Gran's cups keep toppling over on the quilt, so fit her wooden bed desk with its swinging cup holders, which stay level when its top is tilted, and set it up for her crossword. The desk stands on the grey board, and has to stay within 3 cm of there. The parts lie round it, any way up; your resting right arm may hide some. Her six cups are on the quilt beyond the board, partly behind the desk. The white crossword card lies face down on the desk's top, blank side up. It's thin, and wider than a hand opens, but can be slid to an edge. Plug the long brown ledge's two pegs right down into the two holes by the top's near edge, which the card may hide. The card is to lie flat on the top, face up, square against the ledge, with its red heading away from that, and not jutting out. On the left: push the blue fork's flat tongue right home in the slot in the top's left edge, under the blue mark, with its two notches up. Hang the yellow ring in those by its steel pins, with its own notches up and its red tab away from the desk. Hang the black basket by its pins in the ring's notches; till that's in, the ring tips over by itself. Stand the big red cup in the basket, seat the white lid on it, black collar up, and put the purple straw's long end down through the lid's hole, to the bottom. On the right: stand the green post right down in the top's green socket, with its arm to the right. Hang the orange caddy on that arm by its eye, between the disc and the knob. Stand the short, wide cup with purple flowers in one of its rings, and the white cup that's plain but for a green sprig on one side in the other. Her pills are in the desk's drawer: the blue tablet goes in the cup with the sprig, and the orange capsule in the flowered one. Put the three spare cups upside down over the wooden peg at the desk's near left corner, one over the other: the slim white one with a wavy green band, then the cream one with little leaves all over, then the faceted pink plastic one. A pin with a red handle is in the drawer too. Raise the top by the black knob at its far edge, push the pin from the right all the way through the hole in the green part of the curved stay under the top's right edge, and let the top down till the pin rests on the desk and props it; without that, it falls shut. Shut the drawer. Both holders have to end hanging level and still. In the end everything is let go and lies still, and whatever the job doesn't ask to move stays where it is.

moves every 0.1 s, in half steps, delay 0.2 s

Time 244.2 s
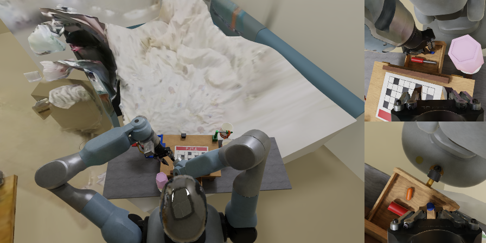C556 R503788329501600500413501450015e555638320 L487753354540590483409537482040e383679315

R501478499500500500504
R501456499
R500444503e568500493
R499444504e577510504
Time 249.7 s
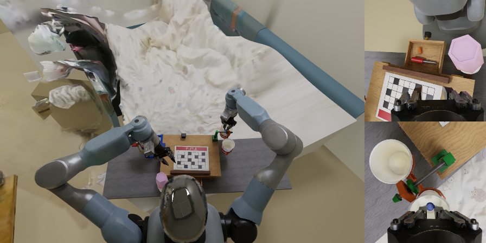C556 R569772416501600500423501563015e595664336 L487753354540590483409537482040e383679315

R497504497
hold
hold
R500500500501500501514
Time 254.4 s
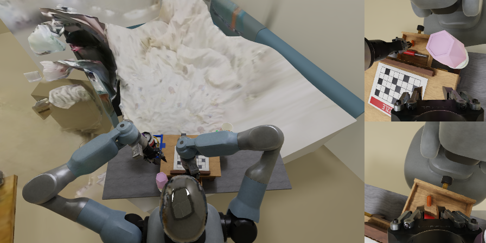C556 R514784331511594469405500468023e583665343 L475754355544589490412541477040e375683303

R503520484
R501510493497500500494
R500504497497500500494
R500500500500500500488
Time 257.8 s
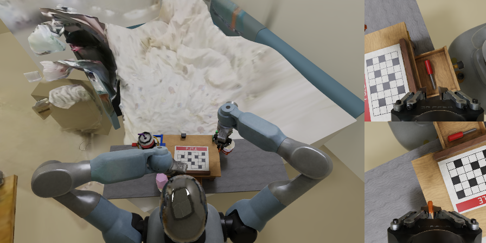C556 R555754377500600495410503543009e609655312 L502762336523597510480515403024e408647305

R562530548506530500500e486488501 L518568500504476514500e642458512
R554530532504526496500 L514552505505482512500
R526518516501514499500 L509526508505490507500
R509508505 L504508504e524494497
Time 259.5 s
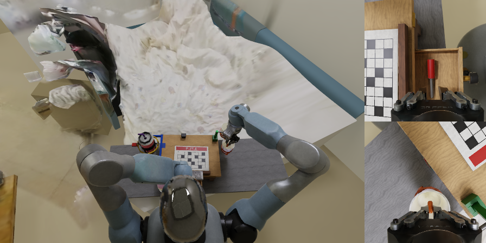C556 R567772389500600500422500563009e608658317 L506777336510598517497517402024e439636309

R500518497
R500518497
R501518496
R501518496
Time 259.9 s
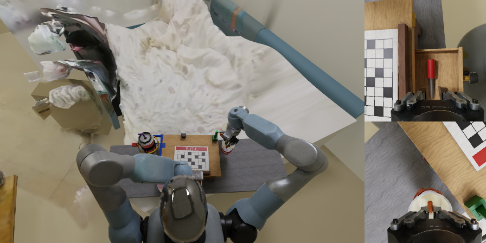C556 R567776389500600500422500563009e608660319 L506777336510598517497517402024e439636309

R500516497
R500510497
R501504499
hold
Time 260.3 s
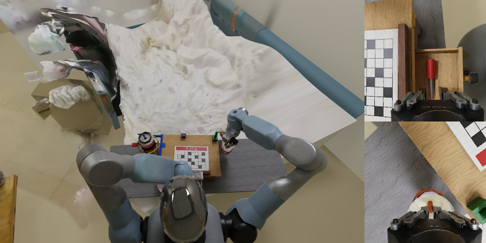C556 R567778388500600499422500563009e608660320 L506777336510598517497517402024e439636309

hold
R501502499501500499514
R501502499501500499507
hold
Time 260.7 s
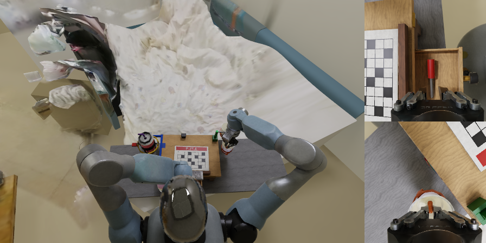C556 R567779389500600500423500563011e608661320 L506777336510598517497517402024e439636309

hold
hold
hold
R500476500 L504520501500496500500
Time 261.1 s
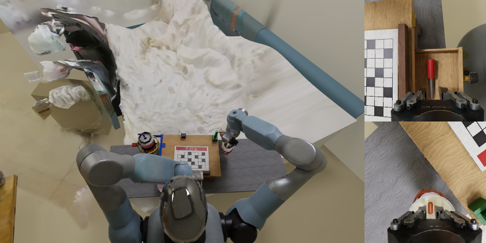C556 R567778388500600500423501563016e609660319 L507777336510598517498518402024e441637311

R500454500 L510540504500492500500
R497442503 L506550505
R497440506 L505546507
R499462504 L500534506
R499484507 L500524503e502520534
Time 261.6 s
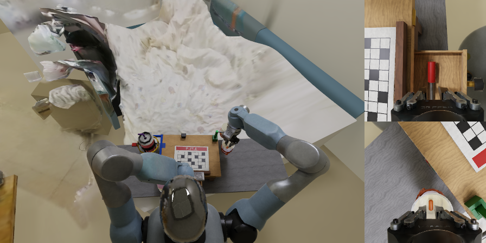C556 R567769387500600499423501563016e609658317 L508785337509598518501518402024e446639315

L500512503500500500476e491516525
L503504500499500499476
L503500500501500499486
L503500500500500500493
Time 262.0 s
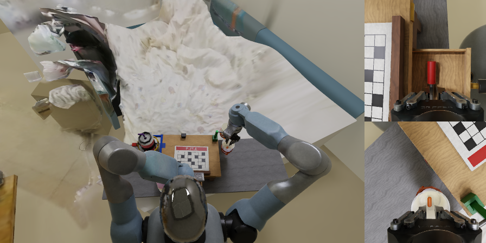C556 R567767388500600500423500564016e609657315 L508788338509598517501517401008e447641319

L501502499500500500493
L500500500500500500493
L501482499
L500468497
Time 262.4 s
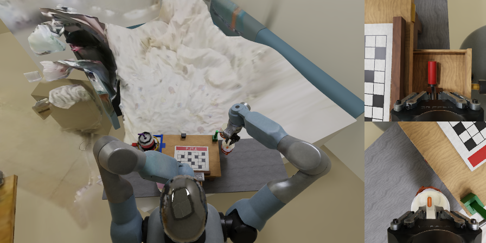C556 R567767388500600500423500563016e608657316 L508787338509598517501517402008e446641318

L503464503
L503478503
L503482503
L501482501
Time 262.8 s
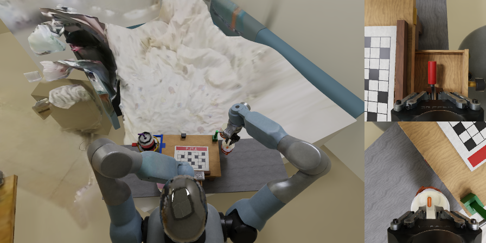C556 R567767388500600500423500563016e608657316 L508783337509598517501517401008e444639315

L503480503e500486473
L503482503e505484470
L500484506
L499486504
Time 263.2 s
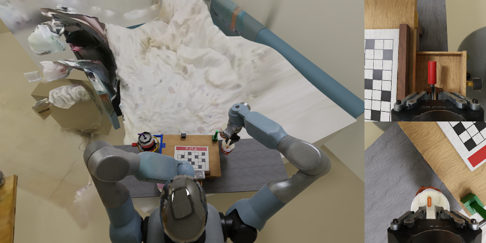C556 R567767388500600500423500563016e608657316 L508779337509598517501517401008e443637312

L500486503
L503490503e503490481
L503494503e506492484
L499498504
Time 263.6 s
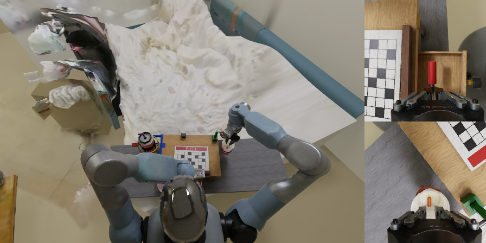C556 R567767388500600500423500563016e608657316 L508777337509598517501517401008e443636309

hold
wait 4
R497476495500506503500 L522490496498502487493
R492450491500512506500 L546480493497502476493
R487418488502522510500 L566468492495502463493
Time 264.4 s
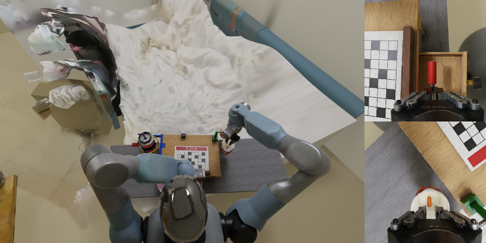C556 R567765387499600499424500565016e609656313 L512775338515597517501517401008e439636308

R481404483502528513500 L580458494493504456493
R474398472502534515516e501468433 L579446514492502455493
R468400461500538518516e500466425 L574440531491500457493
R461426438494542522512 L554442559495492463493
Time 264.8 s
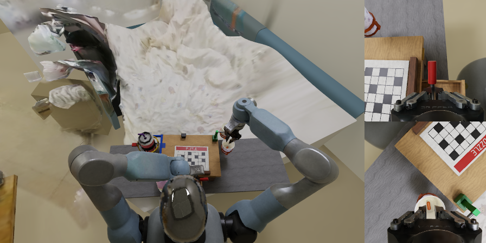C556 R561746382488599500440493580024e611653303 L527765339543589512504512401008e428640311

R452452422492544527500 L537450573496484472493e455536529
R451490408489540528500 L521464570498482482493e473526521
R451510408490534526500e544528421 L513474563499480489493
R460518419490524523500e537528431 L505488534501488496493
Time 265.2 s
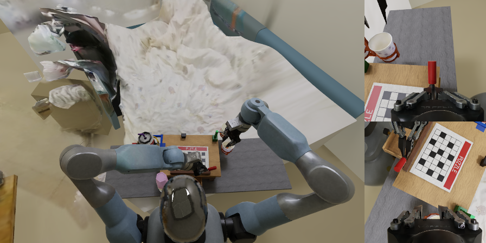C556 R553737369472596500466490593032e615652290 L534757351557581515514509401008e420645315

R469512432494518519500 L501498511
R484506464496510510500
R495504485
hold
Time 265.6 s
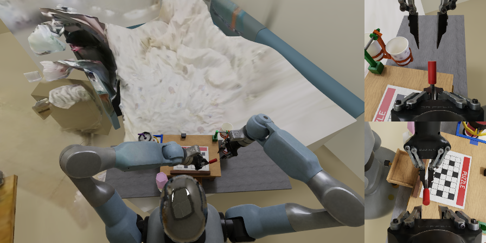C556 R546740356459591500480491598032e621657280 L535755355558580518519509402008e419646316

hold
R490518499497502500500
R483530498496504499500
R483532495496504499500
R487524496
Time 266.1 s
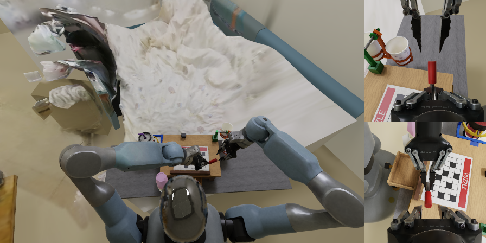C556 R544742356459591500482492598032e622658280 L535755355558580518519509402008e419646316

R490522496
R491520498
R493518496
R494516497
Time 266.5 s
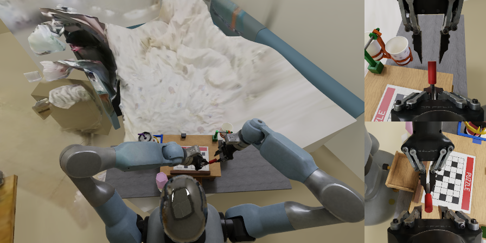C556 R542747356459591499483493598032e621657282 L535755355558580518519509402008e419646316

R494514497
R494514497
R496512499
R497508497499500499468
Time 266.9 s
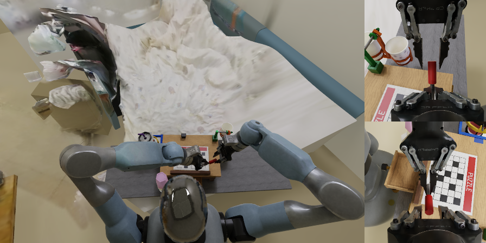C556 R541749356459591499483493598032e621657284 L535755355558580518519509402008e419646316

R499504499499500499468
R500502500500500500479
R500500500500500500484
R500500500501500499484
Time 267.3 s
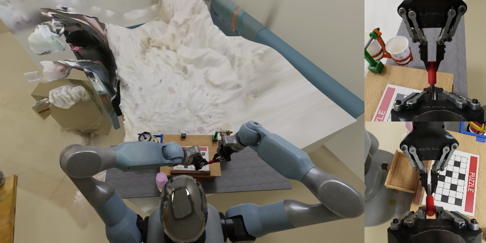C556 R541750356460592499482494598016e621657285 L534755355557580518519509402008e419646316

R500500500501500499484
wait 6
L500498500500500500514
L500498500500500500514
L500500500500500500512
hold
hold
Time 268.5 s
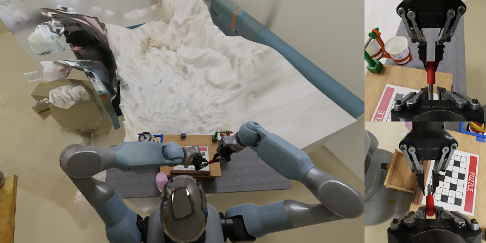C556 R541750356460592499482493598016e620657285 L535755355557580518519508402020e419646316

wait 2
L489480498
L474462493
L468452490
L468454490
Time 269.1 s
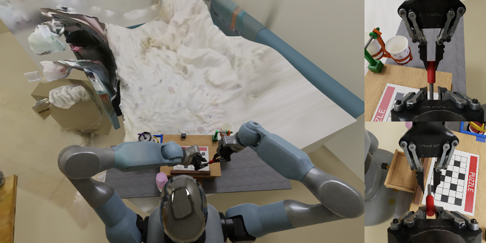C556 R541750356460592499482493598016e621657284 L532752354557580518519508402020e416646313

R523500513500504508490 L469470505499504501527
R547502523499510516490 L470486521497506503527e492496482
R574510534496516526490 L456498555495502503520e496500496
R591514536493516532490 L442502580497500503506
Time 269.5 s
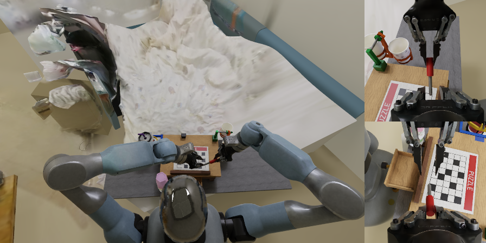C556 R547751358454589500487493599016e626665282 L525746355557581514515507401045e409646308

R604526534489516536490 L436508596497498503500
R607534531488512537490 L437514597496498504500
R600556517487510539490 L440520600496500504500
R592572508487510539490 L443524602496502504500
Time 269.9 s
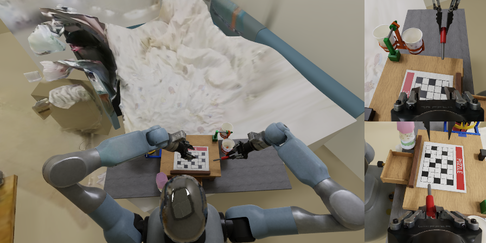C556 R563755362435576498494498600016e635680278 L515748369555583512514505401048e408648311

R563588489491510540490 L448532603496506504500
R540594482498510538490 L452536605496510504500
R516574479499508526490 L457540601496512504500
R503550484501506514490 L462542600496512504500
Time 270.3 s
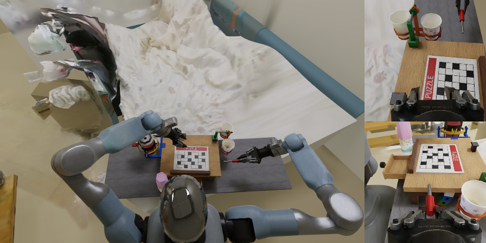C556 R576773360416554499500502600016e640695278 L504754390552585505505502400048e412655322

R498520493502502507490e497490506 L472538582496510504500e522552565
R500510494e497488506 L477532568497510503500e517550556
L494514537
L498506517
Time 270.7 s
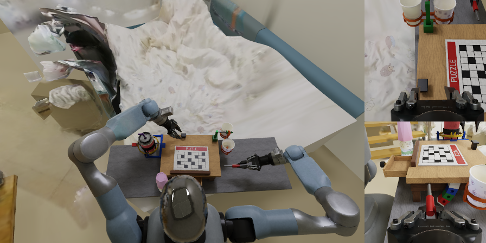C556 R576777359413550500501502600016e641697279 L499761403550586498497500400048e416661332

hold
hold
hold
L511518502
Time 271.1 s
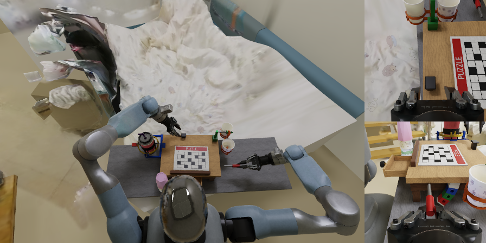C556 R576777359413550500501502600016e640696279 L498762405550586498497500400048e417665335

L521536503
L527544500
L527540500
L520530499
L514522499e495520512
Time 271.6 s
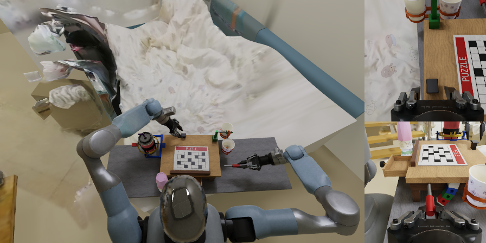C556 R576777359413550500501502600016e640696279 L503769406550587498497500400048e419667338

L506510500500498500460e490514505
L503502500500498500460
L500498500500500500463
L500498500500500500477
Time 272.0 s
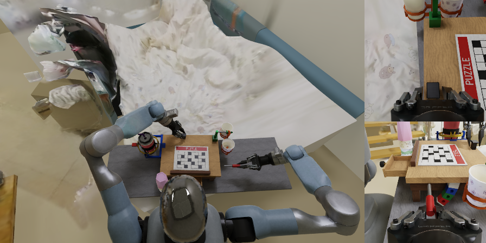C556 R576777359413550500501502600016e640696279 L505772406550587498497500400024e419670340

L500498500500500500477
L500498500500500500477
L500494500503500500490
L500492500
L500480497508500500490
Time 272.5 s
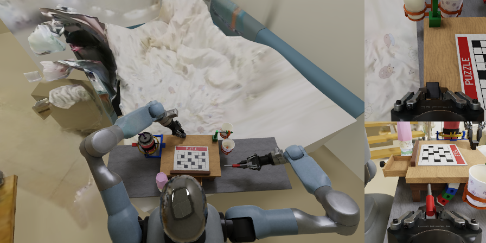C556 R576777359413550500501502600016e640696279 L505772406550587499497500400024e419669340

L500470497511500499490
L501458493515500498490
L501450490518500498490
L501444487521500497490
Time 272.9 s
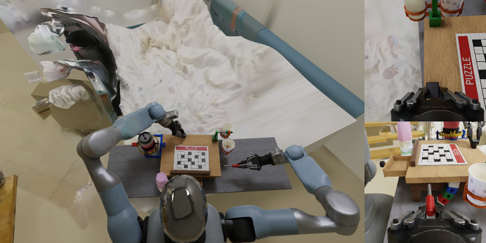C556 R576777359413550500501502600016e640696279 L505769406550587505497508400024e416666336

L501440484523500499490e455478454
L500438479523502499490e452482452
L502438477524502497490
L501440474524500497490
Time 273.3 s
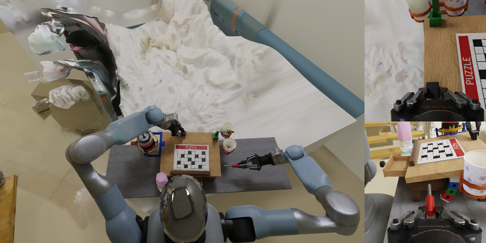C556 R576777359413550500501502600016e640696279 L504760404550585519497523403024e410662328

L500442473523500499490
L500448473521502497490
L500452473520502499490
L500462476517500499490
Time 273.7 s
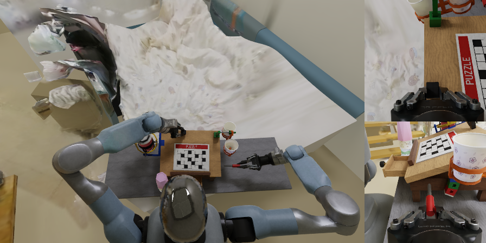C556 R576777359413550500501502600016e640696279 L504750400551580532497539408024e403658320

L500468479514500499490
L502478483508500500490
L501484487506500500490
L502490491
